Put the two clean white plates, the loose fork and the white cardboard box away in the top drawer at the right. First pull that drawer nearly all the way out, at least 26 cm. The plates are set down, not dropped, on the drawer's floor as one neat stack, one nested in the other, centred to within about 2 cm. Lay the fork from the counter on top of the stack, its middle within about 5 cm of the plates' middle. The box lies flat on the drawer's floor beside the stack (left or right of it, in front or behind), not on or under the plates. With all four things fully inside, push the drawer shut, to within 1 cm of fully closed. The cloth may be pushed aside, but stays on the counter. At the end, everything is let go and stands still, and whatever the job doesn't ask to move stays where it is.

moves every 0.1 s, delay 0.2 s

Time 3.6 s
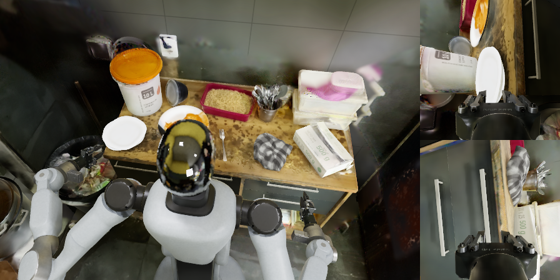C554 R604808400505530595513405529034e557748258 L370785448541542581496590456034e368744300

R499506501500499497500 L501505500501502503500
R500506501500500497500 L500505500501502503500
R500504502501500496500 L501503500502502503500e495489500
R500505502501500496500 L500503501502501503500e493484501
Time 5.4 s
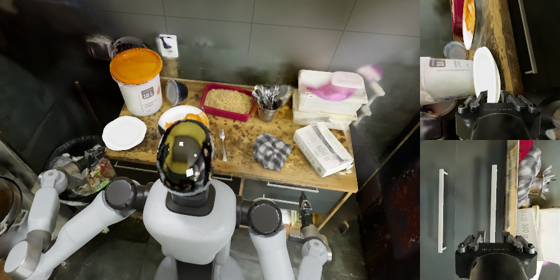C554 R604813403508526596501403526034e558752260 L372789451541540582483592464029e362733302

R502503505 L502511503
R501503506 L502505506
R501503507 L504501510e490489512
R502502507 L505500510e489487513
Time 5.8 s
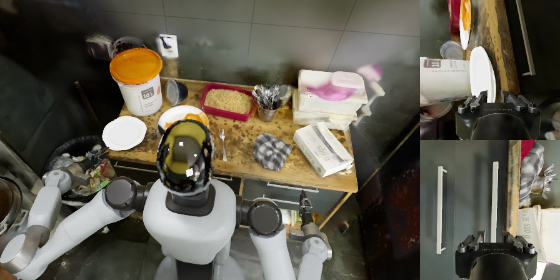C554 R605814406508526596501404526034e560754262 L373794453541541582483591463029e358730306

R502502506 L504502507
R501501505 L504502506
R500501504 L503500507
R501500504 L503500507e494494508
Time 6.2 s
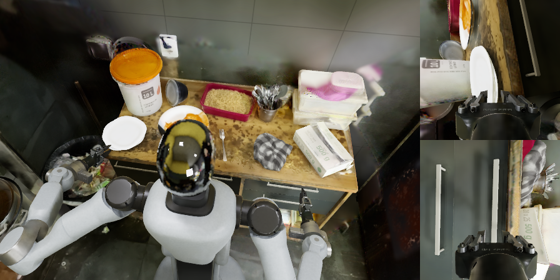C554 R606815408508526596501404526034e561756264 L375795457541541582483591463029e355728310

R501501504 L502500507e494493508
R501500504 L502501505
R500501503 L502501504
R500500502 L502500503
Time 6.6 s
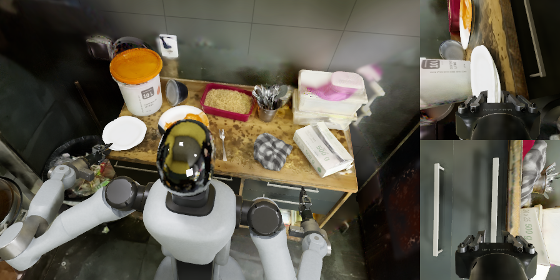C554 R606815410508526596501404526034e562757264 L376795459541541582483591463029e353727313

R500501502 L502499504
R501501503 L502499505
R501501503 L502499506
R500500503 L502499506e496495507
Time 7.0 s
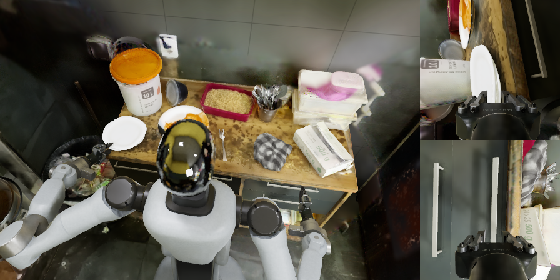C554 R606815411508526596501403526034e562758265 L376795460541541582483591463029e352726314

R500500503 L502499506e496495507
R500500504 L503499505
R500500504 L502498505
R500500503 L502498506
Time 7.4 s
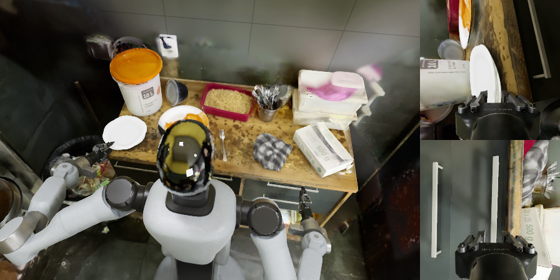C554 R607815412508526596501404526034e562758265 L377796462541541581482591463029e351726317

L501498505
R501501501499500500466 L501498503500499499471
R500501500499500500466 L500498502500499499471
R500499501500500500478 L501496502501500499480
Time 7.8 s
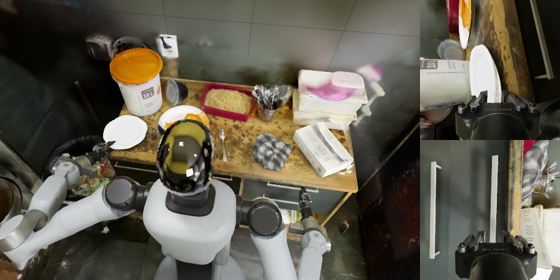C554 R607815413508527596501404527023e563759266 L378797463541542581483591462020e351726318

R500500500500500500488 L501499500500500500487
R500500500500500500488 L501499500500500500487
R500500500500500500488 L500500500500500500487
hold
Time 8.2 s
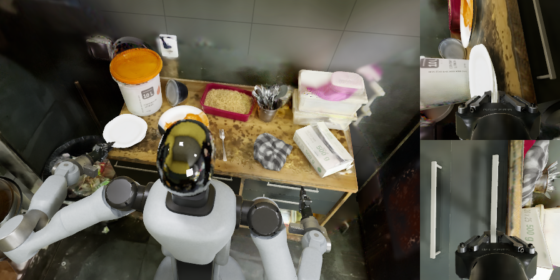C554 R607815413508527596501404527013e563759266 L378795464541540582484591463014e351726318

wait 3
R499500494 L500497500
R498500488 L501495500502500499490
R497500485 L501494499
R497500485 L500496499
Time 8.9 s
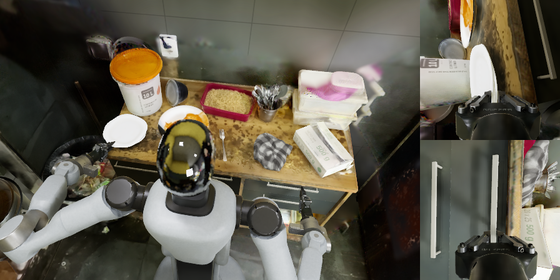C554 R607815412508527596501404527013e563758265 L378795464541540582484592464013e351726318

R497500485 L500496499501500499490
R497500484 L500495500502500499490
R497500484 L500495500
R497500484 L500493501502500499490
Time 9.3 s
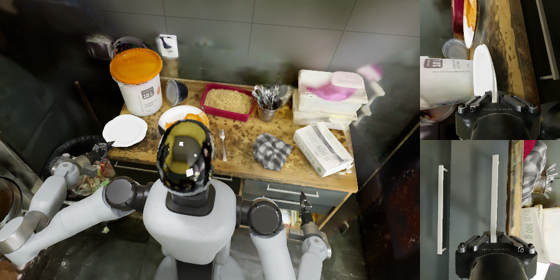C554 R606815406508527596501404527013e560755262 L378793463541538583485592465012e351726317

R497500484 L500492501
R498500488 L501491502503500499490
R498500488 L501490503503500499490
R498500486 L501490503503500499490
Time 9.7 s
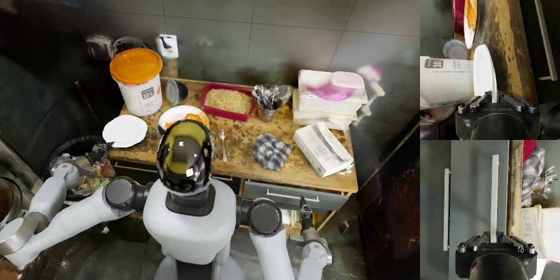C554 R605815400508527596501404527013e557751260 L378793462542538583485593465012e352726316

R497500483 L501489503503500499490
R497500484 L501488503504500499490
R497500484e499486494 L502487503504500499490e499496501
R497500484e501485494 L502488503503500498490e498495502
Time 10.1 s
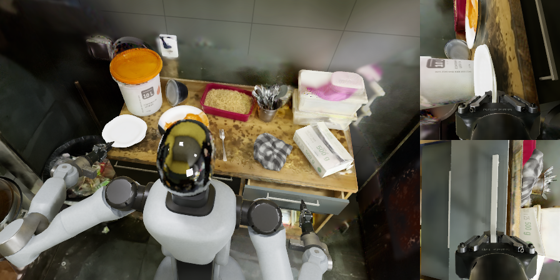C554 R604815395508527596501404527013e555748258 L378792462542536583486593467012e352726315

R498500485 L502487504503501498490
R498500486 L502486505504501498490
R497500485 L500486505504500499490
R497500484 L500487504504500499490
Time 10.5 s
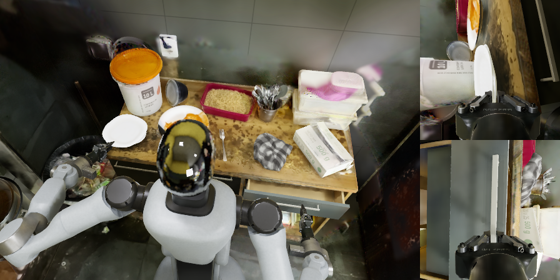C554 R603815389508527596501404527013e555743255 L379791462543535583486594468012e352725315

R497500484 L501486504504500499490
R497500484e503485495 L502485504504501498490
R497500483e504483495 L502485504503501499490e498495502
R498500485 L501485505504500499490e498494502
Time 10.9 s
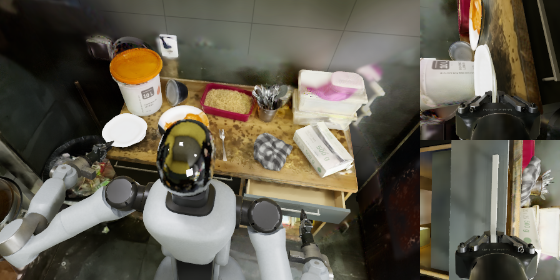C554 R602815383508527596501404527013e553740254 L379790461544534583487594469012e352725315

R498500486 L501486505504500498490
R498500485 L502486504503501498490
R497500483 L502488503502501499490
R497500483e502486497 L501486504503501499490
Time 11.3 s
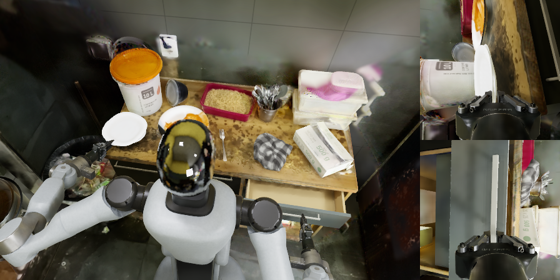C554 R601815378508527596501404527013e553735252 L379789462545532583487595471012e352724315

R498500484e504485497 L502487504503501498490
R498500484 L501487504503501498490
R498500486 L500486504504500499490e497492503
R498500485 L501485504504501499490e497490504
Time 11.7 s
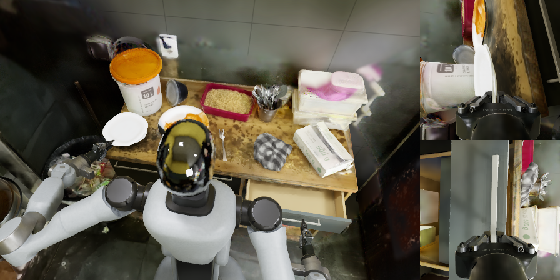C554 R600815372508527596501404527013e553730251 L380788461547532582486595471012e351723315

R498500484 L502487504503501499490
R498500483e503487498 L502487503503501498490
R498500483e504487499 L502486503503501498490
R497500484 L502486503503502499490
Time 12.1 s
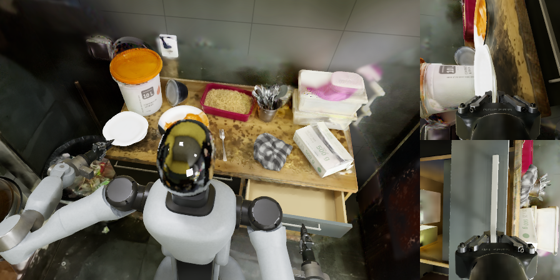C554 R599815366508527596501404527013e552727250 L380786461548531582486595472012e351721316

R498500484 L501486504503501499490e498493504
R498500485 L501487504503501499490e497493504
R498500485 L501487504503501498490
R498500484 L501486504503501498490
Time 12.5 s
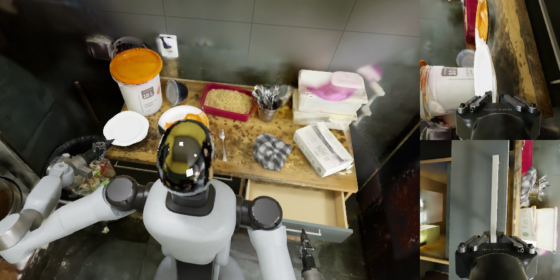C554 R598815361508527596501404527013e552723250 L381785460550530581486595473012e350720317

R498500483e502490499 L501486504503501499490
R498500483e502490499 L502486503503502499490
R498500483 L502487503503502499490
R498500484 L501487503503501499490
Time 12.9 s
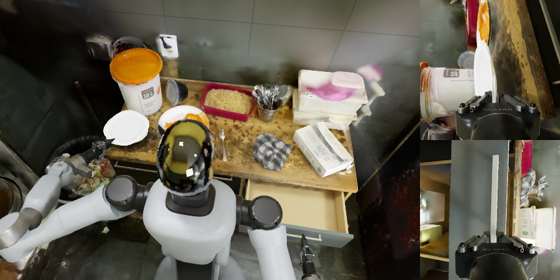C554 R598815355508527596501404527013e552721249 L381784460552529580486596474012e350719317

R498500485 L501487504503501499490
R499500490 L501488504503501498490
R499500491 L501488504502501499490
R499500490 L501488503e498495503
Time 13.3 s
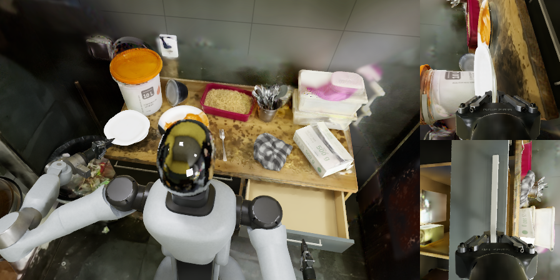C554 R597815350508527596501404527013e551719249 L382782460554529579485596475012e350719318

R499500488 L502488503503501499490
R499500489 L503488504503501498490
R499500490 L502489504503501498490
R499500491 L501489504
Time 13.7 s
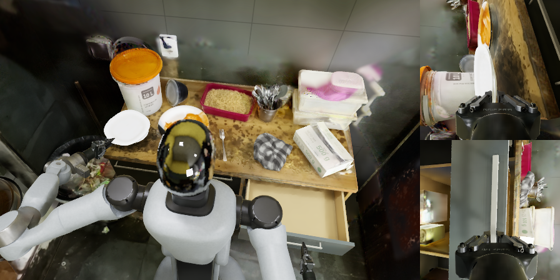C554 R596815347507527596501404527013e551718249 L382782460555529578485596475012e350717318

R499500492 L501489504
R499500493 L502489504
R499500493 L502488503
R499500492 L502488503503501499490
